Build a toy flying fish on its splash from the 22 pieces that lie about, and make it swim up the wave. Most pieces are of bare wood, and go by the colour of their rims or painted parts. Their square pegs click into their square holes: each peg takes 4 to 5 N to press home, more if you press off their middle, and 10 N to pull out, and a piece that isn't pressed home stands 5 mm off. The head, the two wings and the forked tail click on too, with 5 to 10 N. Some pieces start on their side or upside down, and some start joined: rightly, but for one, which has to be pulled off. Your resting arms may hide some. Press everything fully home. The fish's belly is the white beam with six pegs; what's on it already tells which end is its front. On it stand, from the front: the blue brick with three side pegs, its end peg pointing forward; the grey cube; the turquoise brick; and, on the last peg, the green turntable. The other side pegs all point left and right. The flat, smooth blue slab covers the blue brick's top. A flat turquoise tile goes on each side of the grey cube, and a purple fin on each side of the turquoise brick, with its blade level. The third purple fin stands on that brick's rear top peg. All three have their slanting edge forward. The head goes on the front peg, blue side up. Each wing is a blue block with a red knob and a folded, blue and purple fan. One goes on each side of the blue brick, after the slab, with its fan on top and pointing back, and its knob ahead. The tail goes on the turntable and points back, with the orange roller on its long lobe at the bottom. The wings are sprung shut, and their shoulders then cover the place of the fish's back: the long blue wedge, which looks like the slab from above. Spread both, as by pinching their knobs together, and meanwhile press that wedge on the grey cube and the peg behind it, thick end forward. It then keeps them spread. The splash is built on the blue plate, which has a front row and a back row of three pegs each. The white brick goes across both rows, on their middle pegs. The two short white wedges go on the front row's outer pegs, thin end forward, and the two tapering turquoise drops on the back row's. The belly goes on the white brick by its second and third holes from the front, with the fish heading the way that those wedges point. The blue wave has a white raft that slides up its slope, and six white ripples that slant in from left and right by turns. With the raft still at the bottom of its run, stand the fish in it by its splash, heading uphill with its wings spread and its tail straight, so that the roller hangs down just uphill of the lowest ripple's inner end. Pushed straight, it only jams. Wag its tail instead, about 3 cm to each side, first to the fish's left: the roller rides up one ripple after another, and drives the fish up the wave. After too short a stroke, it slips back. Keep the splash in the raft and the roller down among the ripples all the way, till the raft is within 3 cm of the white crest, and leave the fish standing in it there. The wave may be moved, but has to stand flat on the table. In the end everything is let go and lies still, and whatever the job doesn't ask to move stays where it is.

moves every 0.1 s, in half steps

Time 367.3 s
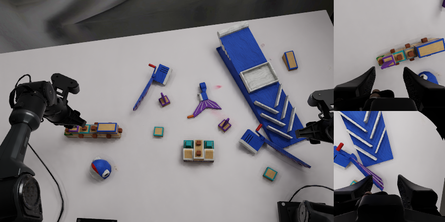C565 R584680306502599517600497505048 L406681328490598514590515458052

L491506501492548497500
L493508502492548497500
L494510500492548499500
L491510501490550499500
L491512501490550499500
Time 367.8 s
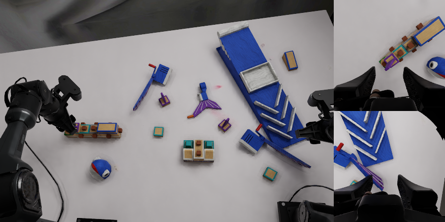C565 R584680306502599517600497505048 L404682328493599512567513427052

L491514501491548497500
L492516499492548497500
L494518500492548497500
L492520499492548497500
L491522501491548497500
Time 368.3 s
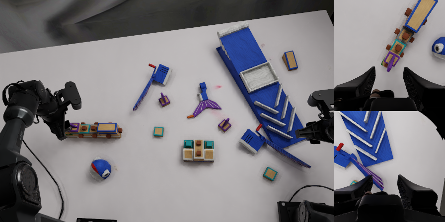C565 R584680306502599517600497505048 L402686328496600508538508408052

L490526503492550497500
L493528502492548497500
L496520501494532498500
L496518501494526498500
L495518502497522497500
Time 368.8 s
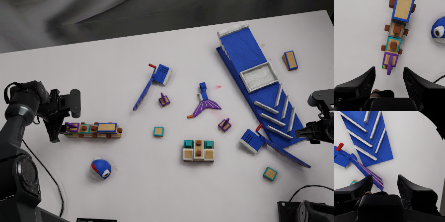C565 R584680306502599517600497505048 L401689328498600503513504401052

L495520502497524497500
L492520504496524499500
L495520502496522499500
L495520502496522499500
L493514502499514497500
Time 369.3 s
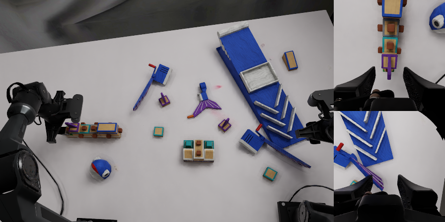C565 R584680306502599517600497505048 L400693328499600501497501400052

L493508502501508498500
L495506502
L497504501
L498504499
L498506499
L498506499
L498504499
L499504497
L499506497
L499506497
L499506497
L499504497
L499504497
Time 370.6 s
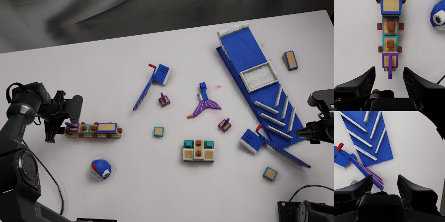C565 R584680306502599517600497505048 L400693329499600502493502400052

L499504497
L499504497
L499522497
L501536498
L501540498496498499500
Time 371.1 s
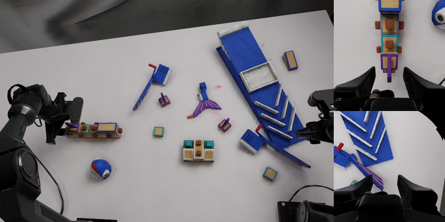C565 R584680306502599517600497505048 L399696328499600501493501400052

L500534500
L499528502
L500524500
L500518500
L500516500
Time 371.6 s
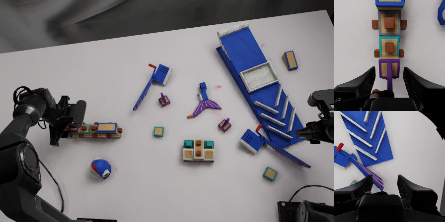C565 R584680306502599517600497505048 L399702328499600500493500400052

L498516499
L498514499
L498514499
L500514500
L501510498
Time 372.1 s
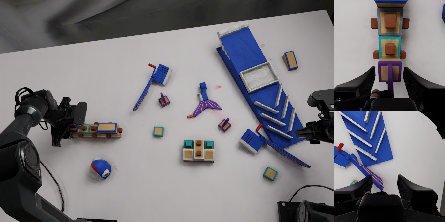C565 R584680306502599517600497505048 L399704328499600500493500400052

L501506498
hold
hold
hold
L498502499500498500460
L500502500500498500460
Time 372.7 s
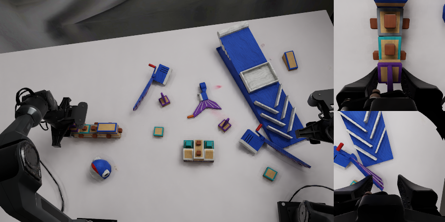C565 R584680306502599517600497505048 L399704328499600500493500400038

L501502498500498500462
L501502498500498500470
L501502498500498500470
L501502498500498500470
R492496493498490499506 L498486499
R483494488498482499506 L498468499
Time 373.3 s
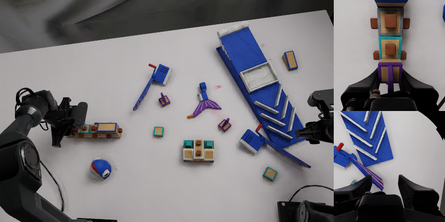C565 R584680306502599517600497507052 L399704328499600500493500400031

R468494476494470498500 L498456499
R458498468492460497500 L499444502
R452510462491456497500 L517448500506492496490
R451520457488454498500 L535460496505484491490
R453526458488456498500 L560468487506474483490
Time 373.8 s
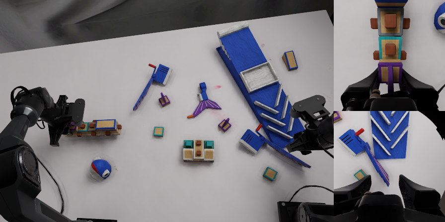C565 R576680302499599513595497531053 L400699328501600500497500400031

R456528461489456496500 L581474480504468478490
R470522470492468497500 L572476483503474480490
R472526471493468495500 L574476483501474479490
R470528470493464495500 L579474481502470477490
R474524478497470497500 L567476483500476481490
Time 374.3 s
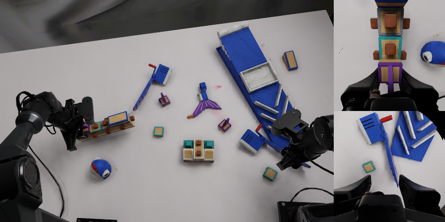C565 R567686295498600505583499556053 L415697323514599502519499402031

R473528480497468497500 L572474481499474478490
R468536476497464497500 L578472478498470476490
R475530481497470497500 L566474481498474480490
R474542478495468496500 L571474478495474479490
R468554476493464495500 L577474474493470476490
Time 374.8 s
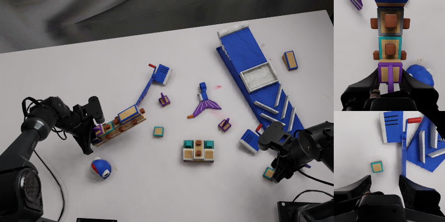C565 R561692291497600503569500572053 L427695318526597502537492407031

R475546481495470496500 L564476480495476479490
R480542484496476499500 L568474475493474478490
R484540486496480499500 L575470473492472476490
R489530490499484497500 L560474479494476481490
R496518492499490497500 L566472475490476480490
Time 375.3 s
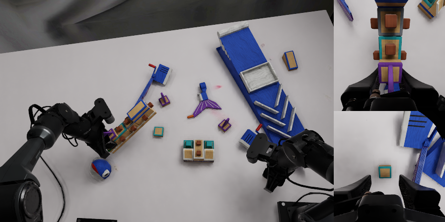C565 R556699288498600500558501582053 L439692312537593502552481417031

R501510496 L574470471489472477490
R503506497 L559474478492478480490
R504506495 L564472474488476479490
R504506495 L570470470487474476490
R506506496 L581466463481468474490
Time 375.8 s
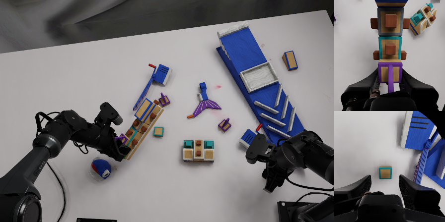C565 R556699288498600500557501582053 L451690306548588500564466431031

R506506496 L584466460478466473490
R506506496 L582464459476466472490
R506506496 L580464458476466472490
R506506496 L578464460475468474490
R506506496 L578464460475468474490
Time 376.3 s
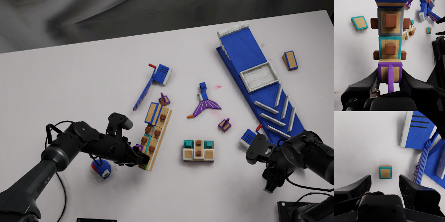C565 R556700287499600500557501582053 L466686296561579497571444458031

R503504497 L573464462474470476490
L565466466476472477490
L550470477483480481490
L542472483486484485490
L537472485490486486490
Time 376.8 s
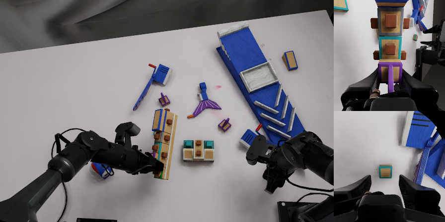C565 R557700287499600499556501583053 L476684290569573495570432479031

L534474487490488486490
L532476488491490488490
L529476491495492490490
L521478495499494491490
L518478496499494491490
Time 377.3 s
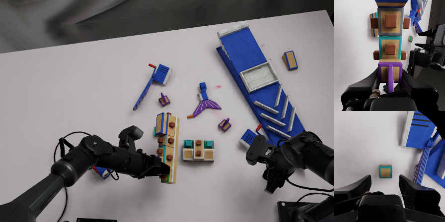C565 R557700287499600499556501583053 L480682286572569494569428492031

L521478495499494491490
L522478493497494490490
L522478493499496491490
L516478497501498492490
L513480500505500493490
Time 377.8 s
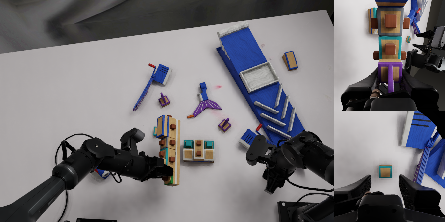C565 R557700287499600499556501583053 L482682285574567494567426498031

L509480503506502494490
L509482503506502494490
L509482503506502494490
L510482501506502494490
L510482501506502494490
L509482503506502494490
L509482503506502494490
L509482503506502494490
L508482503506502494490
L508482503506502494490
L508482503506504494490
L509482503506504494490
L509482503506502494490
L509482503506502494490
L509482503506504494490
L508482503506504494490
L508482503506504494490
L508482503506504494490
L508482503508504494490
L508482503508504494490
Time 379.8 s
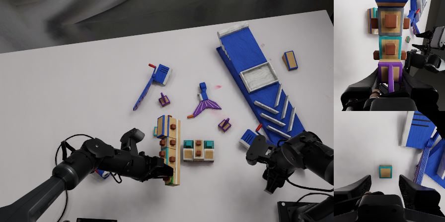C565 R557700287499600499556501583053 L483681285574567494567426499031

L508482503506502496490
L508484503506502496490
L508484503504502495490
L508484503504502495490
R499512497 L508484503504502495490
R498524495500498500500 L508484503504502495490
R497536497 L508484503504502495490
